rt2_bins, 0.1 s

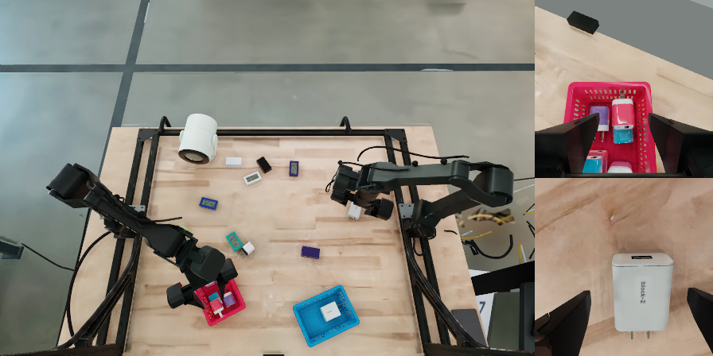R 65 -275 29, 0 0 -100, -39 -92 0, 63. L -225 170 89, -56 -28 -78, -45 89 0, 53. Camera -292 21 1027, 43 0 -91, 0 -100 0

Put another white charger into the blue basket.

0 128 128 126 128 128 128 65 128 128 128 128 128 128 83
